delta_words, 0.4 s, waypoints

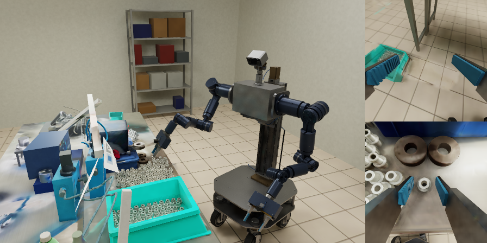R -200 869 1731, -54 82 -16, -30 -1 95, 39. L 369 1006 1176, -59 66 -46, -63 -2 78, 92. Base. Camera 904, 0 34 94, 100 0 0

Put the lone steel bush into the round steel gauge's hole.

R down 1 tipaway 0 close 32 L tipaway 0 B500500500
